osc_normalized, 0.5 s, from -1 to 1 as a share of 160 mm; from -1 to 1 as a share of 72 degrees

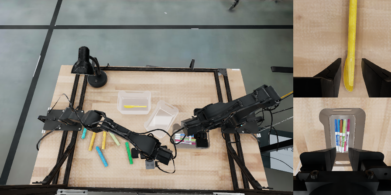R -92 -217 167, 0 0 -100, -100 4 0, 24. L -180 5 38, 2 -7 -100, -7 99 -8, 22. Camera -321 27 1023, 43 0 -90, 2 -100 1

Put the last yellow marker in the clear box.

[0.000, 0.000, 0.000, 0.000, 0.000, 0.000, 0.39, 0.008, -0.015, -0.145, 0.000, 0.000, 0.000, 0.54]
